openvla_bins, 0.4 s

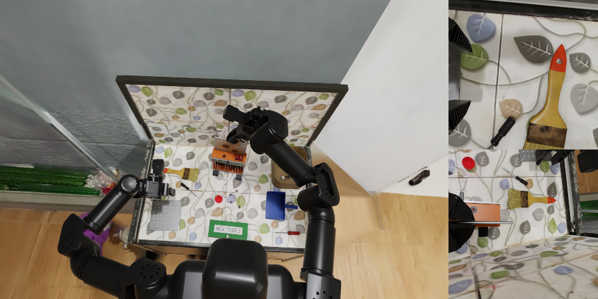R 26 -44 1098, -49 30 82, 19 -88 44, 4. L -284 213 1245, 0 30 95, 100 1 0, 59. Camera 1262, 0 -44 -90

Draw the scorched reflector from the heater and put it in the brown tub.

128 112 97 129 128 128 0 128 128 128 128 128 128 163
